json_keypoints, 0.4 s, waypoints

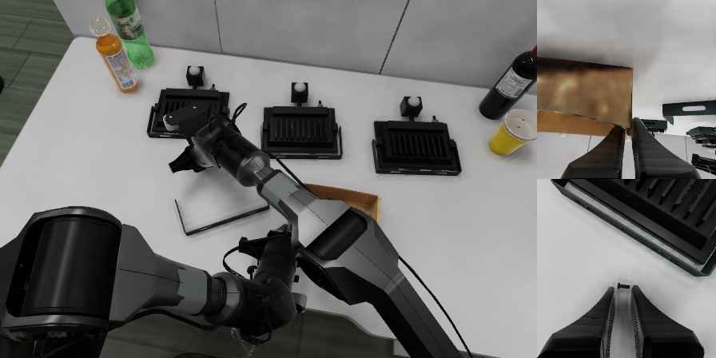R 380 192 20, 30 37 -88, 67 -74 -8, 14. L 240 -20 51, 73 -4 -68, -2 100 -8, 6. Camera 13 -28 705, 45 9 -89, 19 -98 0
{"right": {"points": [344.0, 147.3, 124.9, 368.8, 204.8, 21.1, 391.7, 179.4, 18.2]}, "left": {"points": [152.4, -14.4, 132.1, 240.1, -6.5, 49.6, 240.5, -32.6, 51.6]}}

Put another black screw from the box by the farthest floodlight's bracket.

{"right": {"points": [342.7, 140.7, 146.9, 366.0, 199.2, 43.2, 390.7, 172.8, 40.2]}, "left": {"points": [152.3, -14.3, 132.1, 240.1, -7.9, 49.7, 240.4, -31.1, 51.6]}}
